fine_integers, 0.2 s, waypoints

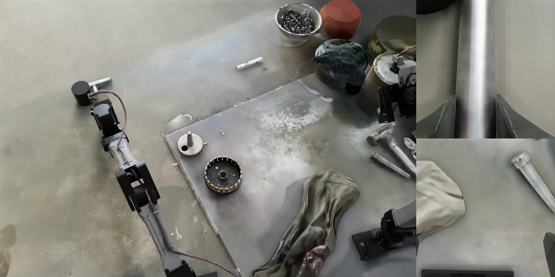R 279 -373 307, 46 2 -89, 1 -100 -2, 87. L 717 501 9, 92 18 -33, 19 -98 -1, 25. Camera -193 311 1219, 50 -13 -86, -24 -97 0
27939,-37265,30686,-30324,-118,-7463,8700,71668,50142,930,-24637,-2295,-17396,2496

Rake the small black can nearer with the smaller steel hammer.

27946,-37259,30699,-30319,-120,-7474,8700,68033,52089,5930,-23990,-2641,-17410,0
